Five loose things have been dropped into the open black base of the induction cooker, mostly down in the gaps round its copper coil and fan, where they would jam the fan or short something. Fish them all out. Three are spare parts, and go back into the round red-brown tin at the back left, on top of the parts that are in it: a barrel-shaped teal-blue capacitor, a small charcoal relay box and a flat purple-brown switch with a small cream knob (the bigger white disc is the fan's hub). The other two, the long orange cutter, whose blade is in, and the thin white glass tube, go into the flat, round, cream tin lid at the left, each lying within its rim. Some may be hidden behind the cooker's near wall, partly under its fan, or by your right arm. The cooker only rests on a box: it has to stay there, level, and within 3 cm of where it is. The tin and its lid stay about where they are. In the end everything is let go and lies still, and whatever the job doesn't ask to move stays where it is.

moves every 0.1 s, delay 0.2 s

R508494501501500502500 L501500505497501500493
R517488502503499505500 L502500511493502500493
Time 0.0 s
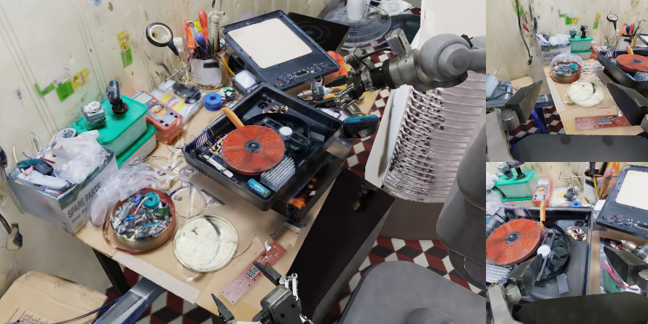C548 R549663449427560533542502591089e696618434 L495657325438523575577500564088e625614243

R527488502504498506500e533442507 L504499522489504500494
R534491501504498506500e536436500 L505498528486506500500e479494481
R537495501505498505500 L506495533484507500500e470496478
R540499501504499505500 L508496534483508500500
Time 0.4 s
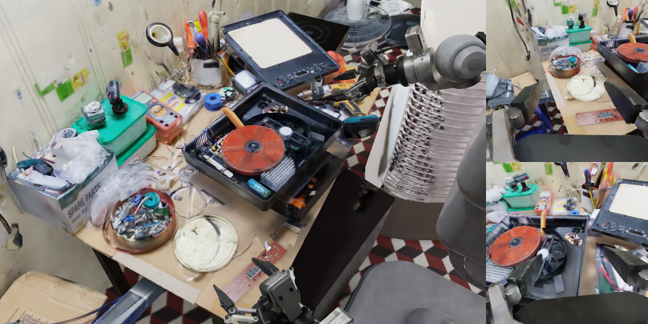C548 R555657451422552535541502591089e704607433 L496659330440534573579507561082e622614240

R541501502503500505500 L508494536485509500500
R541503504503500505500 L507495535485510500500
R541504506504500505500 L506495535485511500500
R541505507504500505500 L506495535486511500500
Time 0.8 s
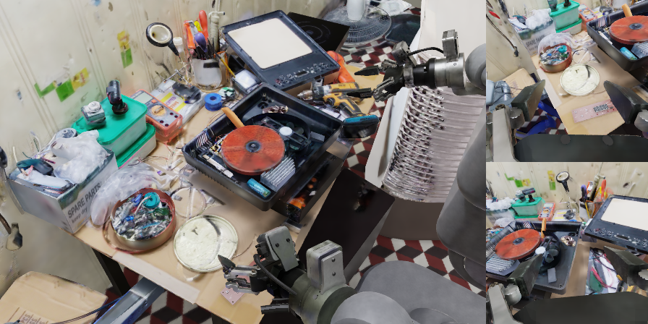C548 R570653451415539535538500592089e717587421 L498660343450555567586521547082e601614232

R541505506504501505500 L505495534486511500500
R540505506504501506500 L505496534486512499500e331405476
R540506505504500506500 L508505529482514498500e334394507
R540506506504500505500 L506508524483515499500e374417531
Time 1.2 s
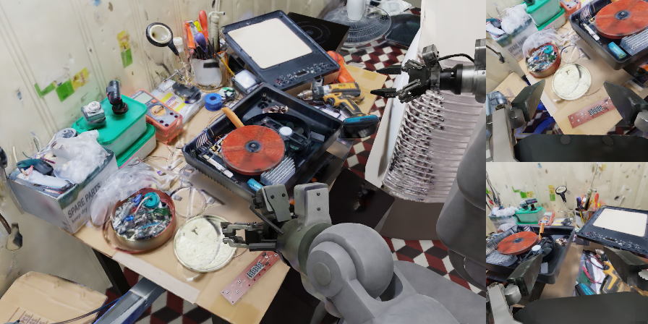C548 R585652452411527537538498593089e723578408 L501657357460566563592526530082e565608227

R525506505502501502500 L498508509485508500500e420439530
R510505503e502506480 L493510508485509500500e430442536
Re502510479 L489509501484505500500e435435540
R500498502 L488512505480508500500e424420558
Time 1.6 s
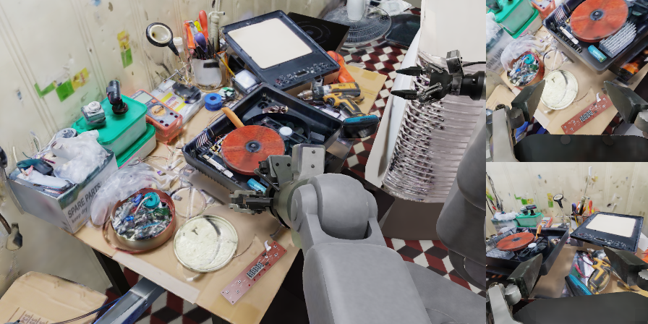C548 R595654453410522537537497593089e724575401 L506658368471573562596526514082e529590232

R500499501 L486515509476512500500e417401579
L483520511472516500500e415393595
Re500507486 L476525510468519502500e419385607
Re500509483 L467528506465522504500e429380615
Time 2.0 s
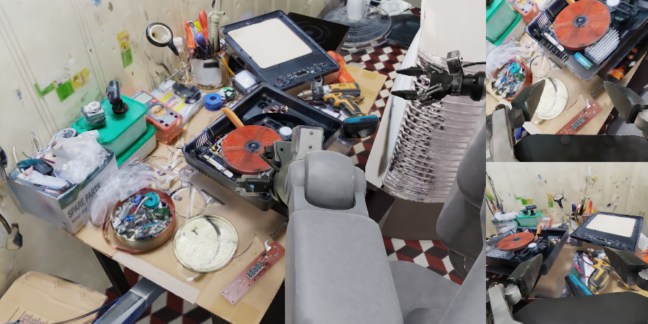C548 R595654453410522538538497592089e725577397 L512660376481576562598520505082e516584243

R500499502 L457529502465522505500e445381617
L451526502469520506500e465394611
L450513499480511507500e488424575
Re500508486 L468506507491506503500
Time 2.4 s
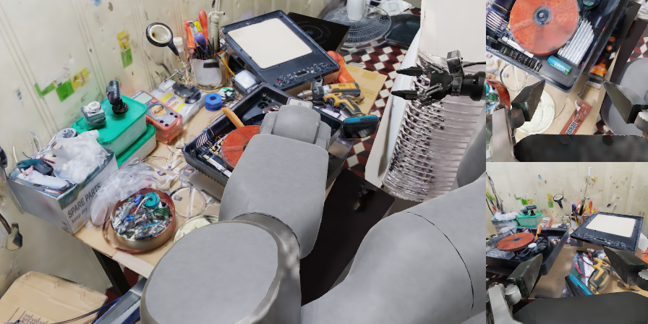C548 R595654453410522538538497592089e725578394 L517669385500591542596512474082e497566271

Re500508484 L497511509494507496500
R501499502 L498509515495508497500e500483541
L497507509497505498500e503480535
L495505507497504500500
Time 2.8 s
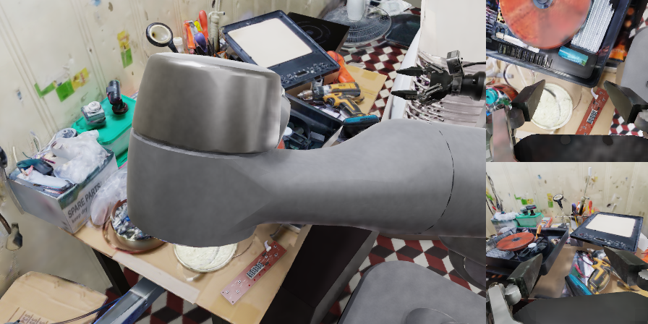C548 R595654454410522538538496592089e725580390 L508673389505596527591507459082e494547295

Re499506489 L496506505497504499500
Re499507487 L499505507498504498500
L498505505498503498500e506487526
L499505506498503499500e508484529
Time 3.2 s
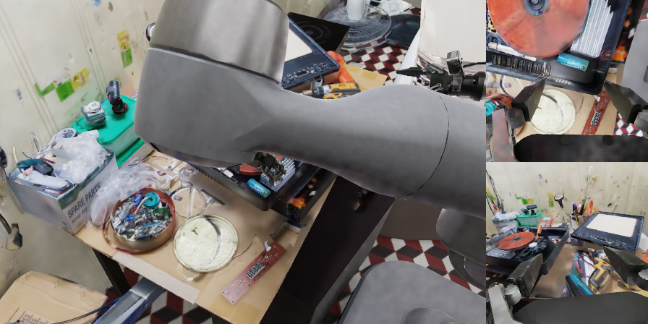C548 R595654453410522538538497592089e725581389 L508675391509597523588503453082e495542306

L496504504497503500500
L498504503498503499500
Re499505492 L498502502
Re499504493 L498501500e502497505
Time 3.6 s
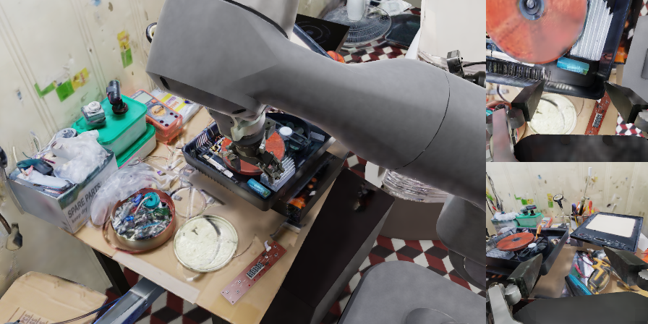C548 R595654453410522538538497592089e724581388 L508676394512597520586500449082e497539314

Le502496504
hold
hold
hold
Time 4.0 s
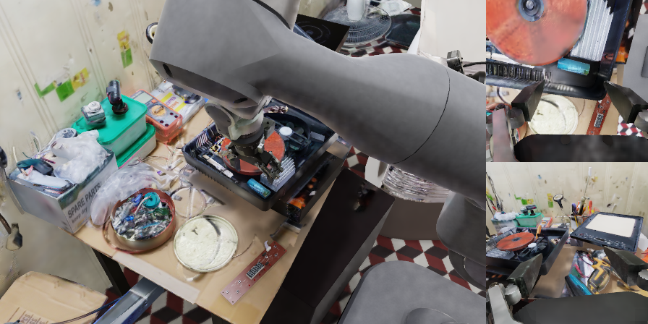C548 R595654453410522538538497592089e724582386 L508677394512597520586500448082e497539316

hold
L502507502500499500500
L505514505499498501500
L507522506
L507524507
L504522506e499513516
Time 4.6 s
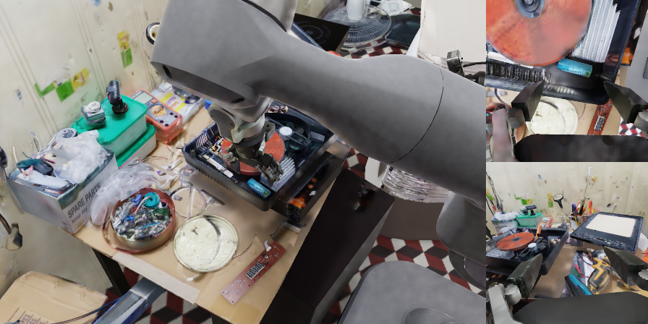C548 R595654453410522538538497592089e724582386 L509681395510598519586501450082e496542319

L504518505e500510514
L501514503
L501512501
L501509502
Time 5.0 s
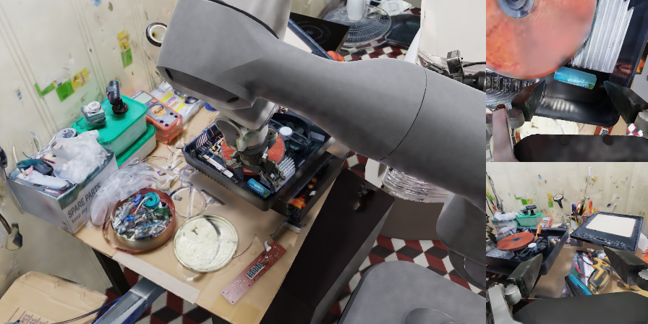C548 R595654453410522538538497592089e724582386 L510689397511598519586501450082e496547324

L502509502
L501505501500500500460
L501502500500500500460
L501500500500500500460
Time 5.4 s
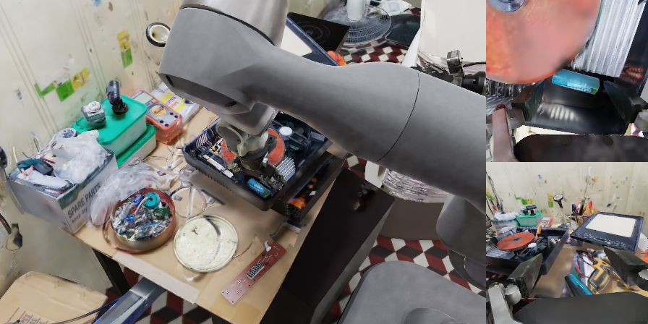C548 R595654453410522538538497592089e724582386 L510692398511598519587501450072e496549325

L501500500500500500460
L501500500500500500460
L501500500500500500460
L501500500500500499460
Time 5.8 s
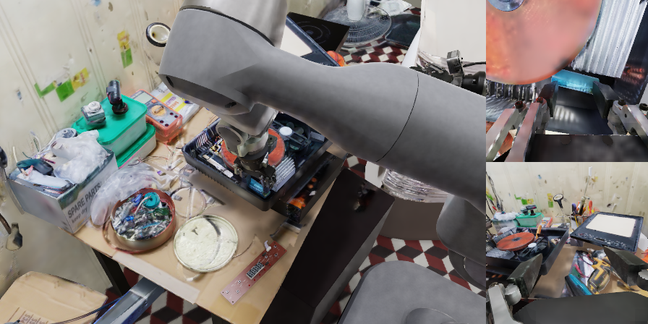C548 R595654453410522538538497592089e724582386 L510692398510598519587501450044e496549325

L501492498
L499484496
L499472497
L500465498
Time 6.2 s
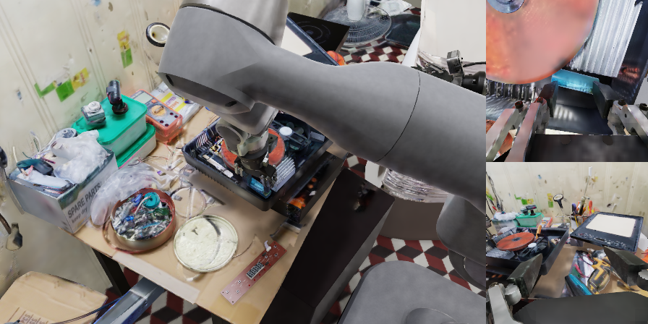C548 R595654453410522538538497592089e724582386 L510689397511597519587500450044e496546324

L500461501
L500462501
L501477501
L501492501e504492500
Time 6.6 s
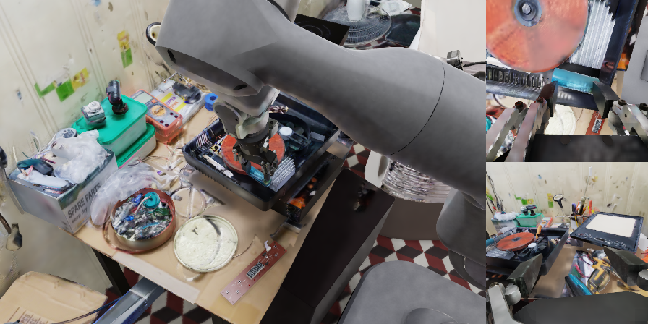C548 R595654453410522538538497592089e724582386 L510675396511598519587500450044e498539319

Le502497503
hold
hold
hold
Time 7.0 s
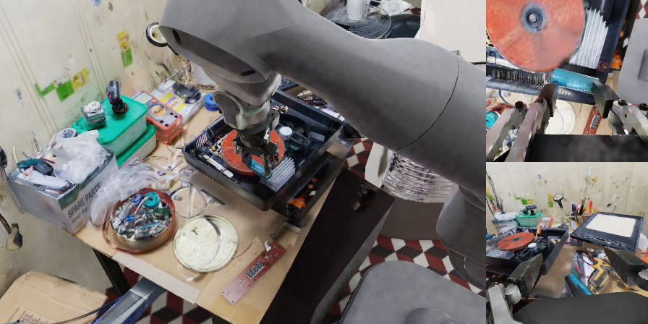C548 R595654453410522538538497592089e724582386 L510673396511597519587500450044e499535318

hold
L494500500499496500490
L487500499499492500490
L475500498499487501490
L468500496498483500490e502496501
L464500496498481500490e504494505
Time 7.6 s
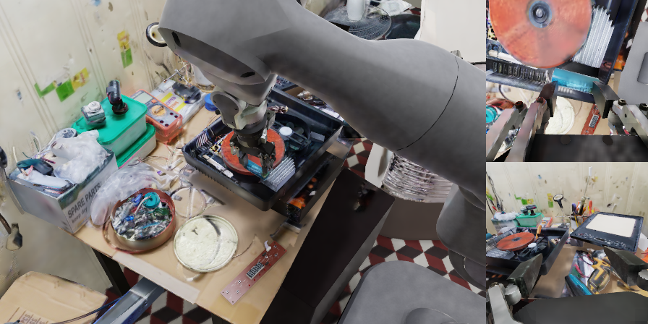C548 R595654453410522538538497592089e724582386 L506673396509598519591499460044e499535318

L460500497498481502490
L461500496498481502490
L462500496499481501490
L462500496499480500490e503496507
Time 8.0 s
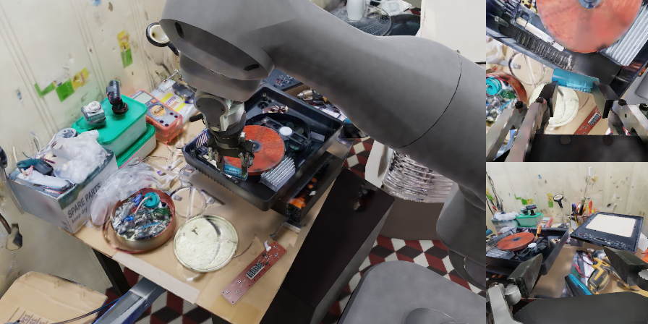C548 R595654453410522538538497592089e724582386 L493673395504598518599499486044e499534319

L462500496499480500490e505494512
L460500495499481502490
L460500494499481502490
L464503495500481501490e500503507
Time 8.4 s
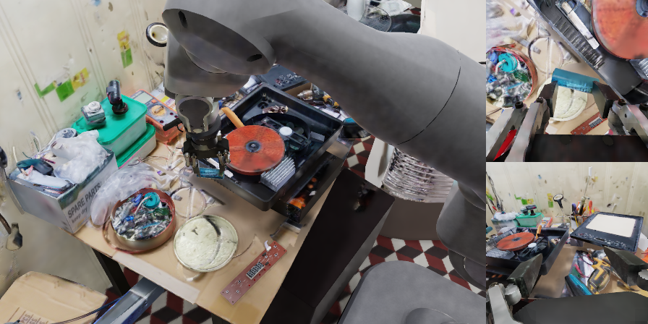C548 R595654453410522538538497592089e724582386 L479673393499598518599499515044e500535320

L463504496500480501490e501503511
L463507495500481502490
L464509495500481501490
L467512494501480501490
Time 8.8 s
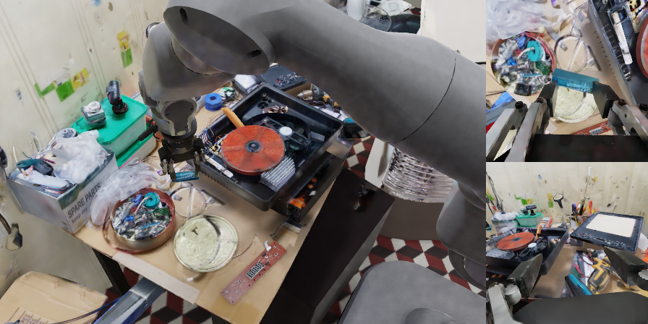C548 R595654453410522538538497592089e724582386 L465675392493598517591499541044e499537322

L466513495501480501490e496514507
L468516496502481501490e495517507
L466517496501481502490
L469519495502481501490
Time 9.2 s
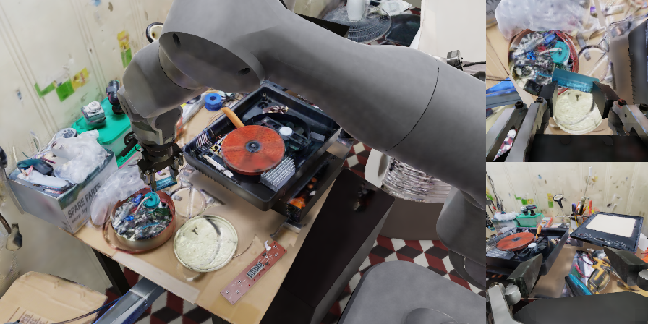C548 R595654453410522538538497592089e724582386 L453680391488598516576499565044e497543324

L469518497503481501490
L469518497503481501490e489535488
L469517497503482501490e488538484
L482511501503488500490
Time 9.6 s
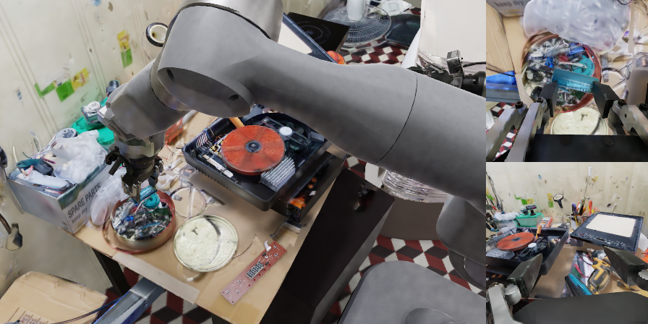C548 R595654453410522538538497592089e724582386 L440688388482597514555498584044e495553324

L486510502502491501490
L485511501502491501490e496526491
L489510499501493500490e495527486
L495510501502496499490
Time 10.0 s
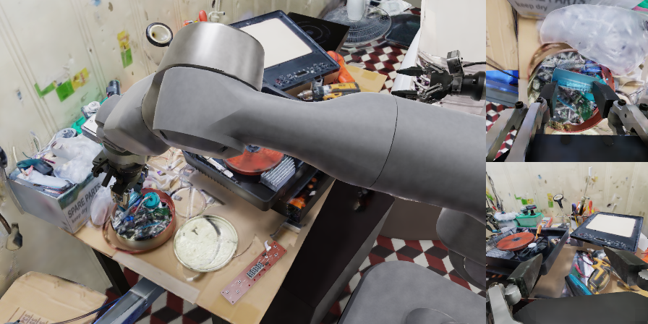C548 R595654453410522538538497592089e724582386 L433693388478597513541497591044e492563321

L497510504
L497511501
L498509501e499519493
L498507501e498519490
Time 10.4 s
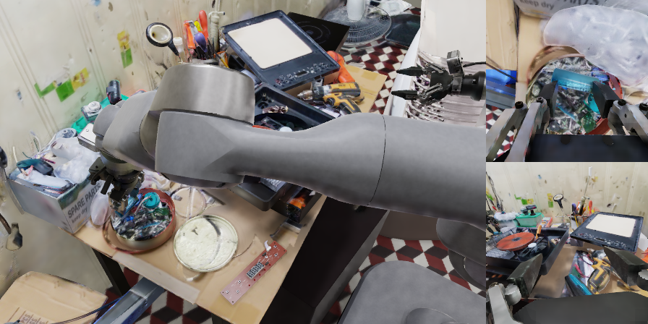C548 R595654453410522538538497592089e724582386 L432697388479597514538495592044e491570318

L500507502
L499507501
L499507500
L500505501
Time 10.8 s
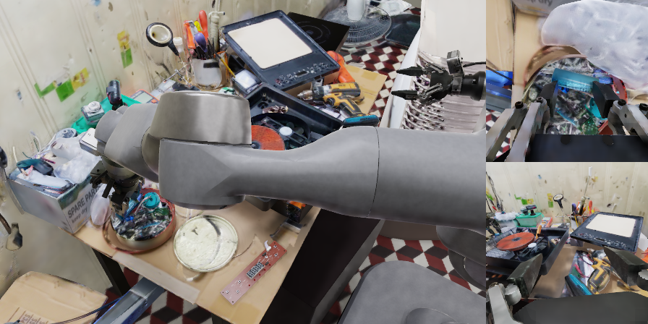C548 R595654453410522538538497592089e724582386 L431700388479597514538495592044e491575317

L499502501500499500516e500509495
L498500501500499500516e500509493
L500501501501499500514
L499500499501500500505
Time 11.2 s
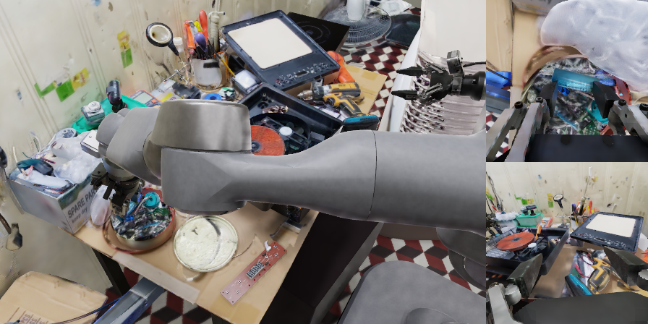C548 R595654453410522538538497592089e724582386 L432701389479597514538495592054e491577317

hold
hold
hold
hold
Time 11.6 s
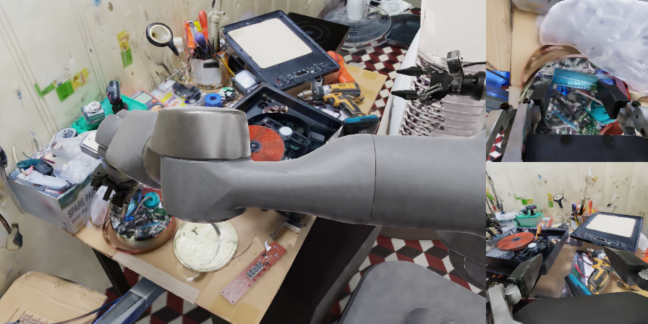C548 R595654453410522538538497592089e724582386 L432701388479597515538494592058e491578316

hold
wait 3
L502491499
L504481498
L510472506
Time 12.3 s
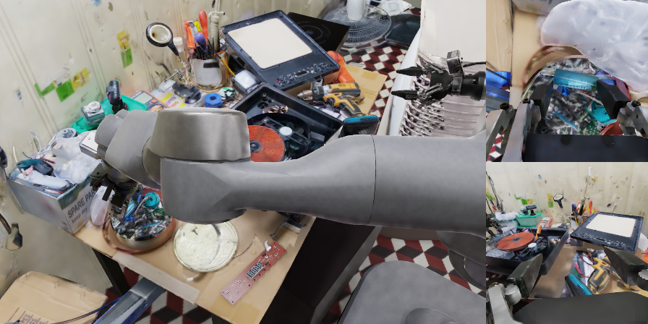C548 R595654453410522538538497592089e724582386 L431701388479597514538495592058e491577315

L516470513501502501500
L521473520502503501478e499491490
L522477521501503501478e499496491
L523479523502503500484
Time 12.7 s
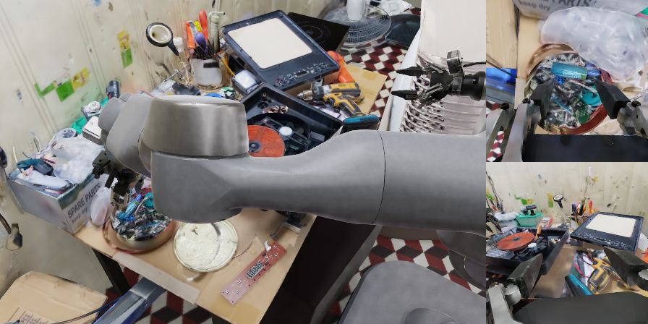C548 R595654453410522538538497592089e724582386 L436689390478596515539495592053e490571311

L523478523502503500495
L521478521501502501500
L522480522501503502500
L525482525502504501500e500502501
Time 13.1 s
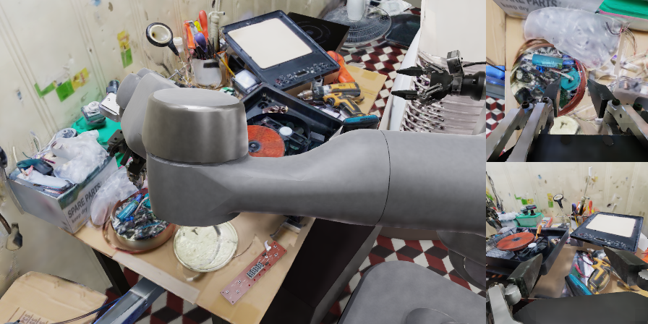C548 R595654453410522538538497592089e724582386 L444681398477596516542494591038e490569309

L526484525502503501500e500507501
L527487525502503500500
L527489525501503501500
L527491526501503501500
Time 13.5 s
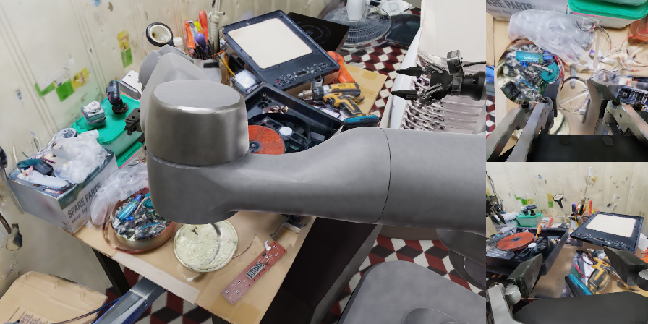C548 R595654453410522538538497592089e724582386 L454675407476595519546493589038e490569311

L527492526501503501500e501511510
L527494525501503501500e501516510
L530497527502503500500
L529498526501503501500
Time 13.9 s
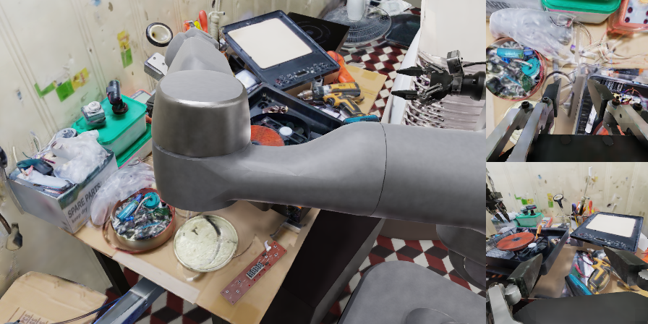C548 R595654453410522538538497592089e724582386 L463672416475595521549494587038e491570316

L527499525501503501500
L528500525501503501500e504517515
L527500524e504522515
L531501526502502500500
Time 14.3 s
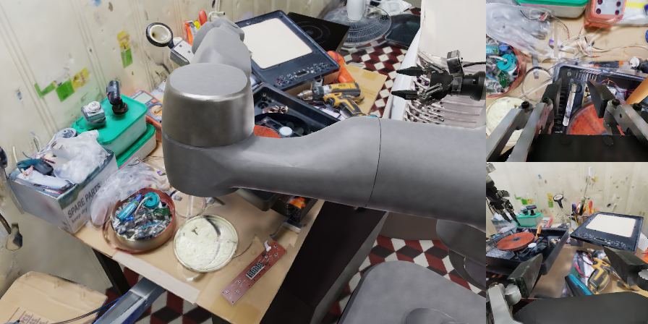C548 R595654453410522538538497592089e724582386 L473671426473594523552494585038e492574322

L528500526502503501500
L527502524501503501500
L527502525501503501500e508517521
L514501515e506517511
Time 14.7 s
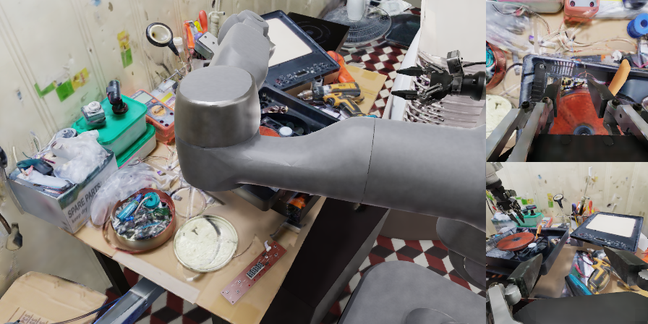C548 R595654453410522538538497592089e724582386 L485671436474593526556493583038e494579328

L515503513
L513503514500501501500
L517503516
L508502508
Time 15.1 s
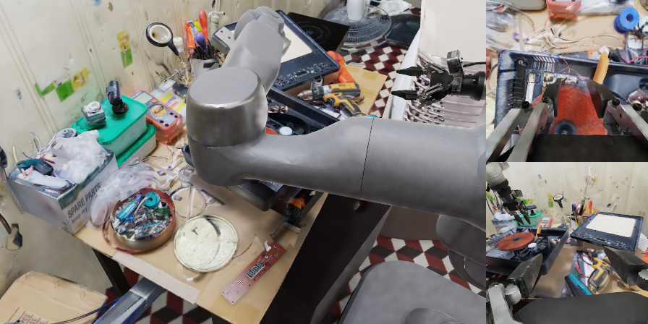C548 R595654453410522538538497592089e724582386 L492672442473593527558493581038e496583334

L506503506e503508505
L506504506500500501500e504509505
L510505508
L507503506
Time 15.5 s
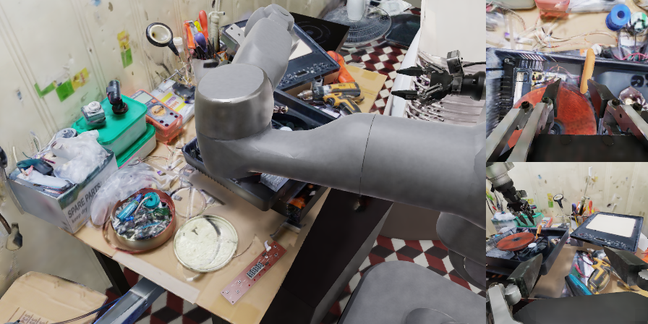C548 R595654453410522538538497592089e724582386 L495673445473592527558494581038e498585337

L505502506501501500500
L505503506
L505503505
L506503505
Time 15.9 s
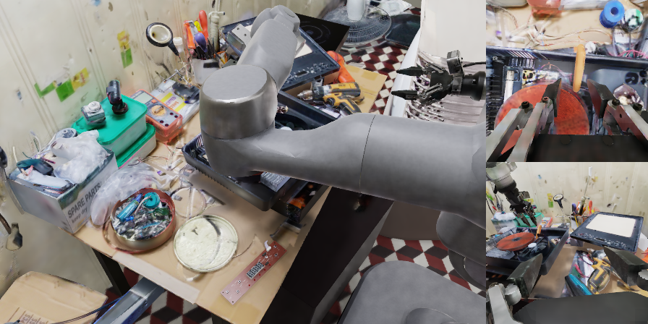C548 R595654453410522538538497592089e724582386 L498674448473592528559493580038e499587340

L502502503
L501502501
hold
hold
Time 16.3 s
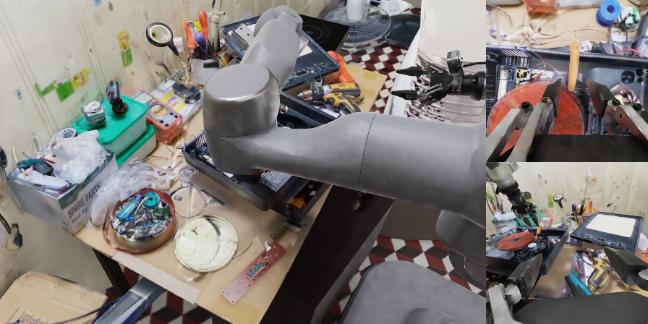C548 R595654453410522538538497592089e724582386 L499675449473592528559493580038e500588341

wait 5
L496506503
L493513506501501500500
L493517505
L494518503
L496514504e505514504
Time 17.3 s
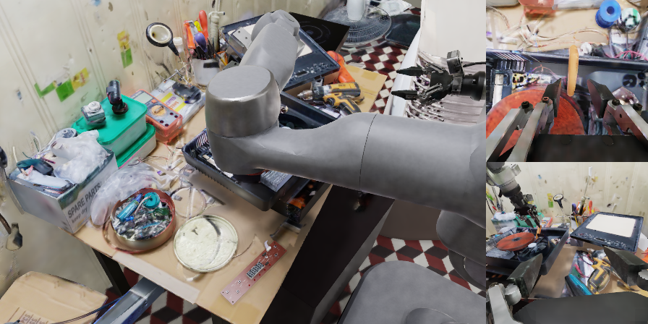C548 R595654453410522538538497592089e724582386 L497679451473592529560492580038e501589342

L497511502e505513502
L498508502
L498507503
L499504502500500500463
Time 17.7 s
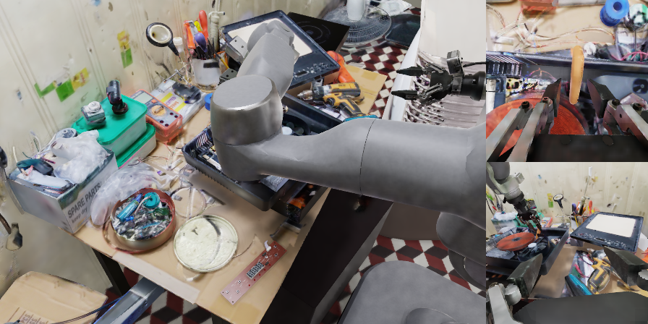C548 R595654453410522538538497592089e724582386 L496684452473592529560492580038e502593343

L500502500500500500463
L500500500500500500474
L500500500500500500488
L500500500500500500488
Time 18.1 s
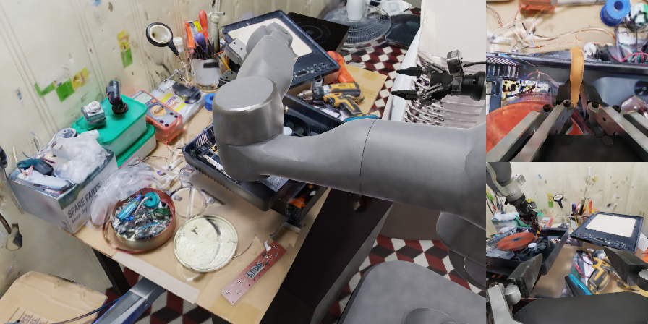C548 R595654453410522538538497592089e724582386 L495685452473592529560492580013e503594343

L500500500500500500488
L500492502
L500484504
L500471505
L501464505e497492499
L501462503e496491498
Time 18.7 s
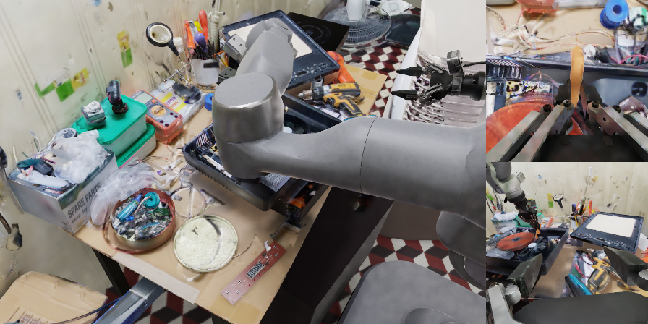C548 R595654453410522538538497592089e724582386 L495680453473592528559493580013e502592343

L501463502
L501477502
L500490502
hold
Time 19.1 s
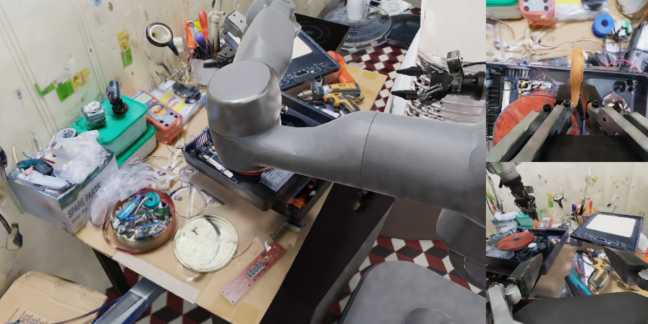C548 R595654453410522538538497592089e724582386 L495667454473592529560492580013e501588343

hold
L498500490499501499490
L496500480498501499490
L492499472497501499490
L494498469497503498490
